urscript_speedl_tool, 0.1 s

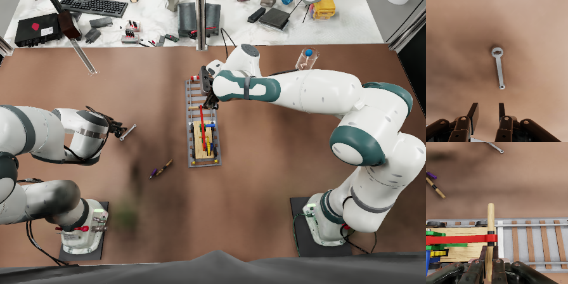R -15 912 588, -42 91 -3, -8 0 100, 9. L -410 1002 522, 28 88 39, -72 -7 69, 30. Camera 1117, 1 91 41, 100 -2 0

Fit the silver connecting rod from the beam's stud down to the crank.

speedl(in_tool([0.000, 0.000, 0.000, 0.00, 0.00, 0.00]), a=5) # right
rq_move(255) # right
speedl(in_tool([0.050, 0.034, 0.066, 0.00, -0.05, -0.17]), a=5) # left
rq_move(168) # left
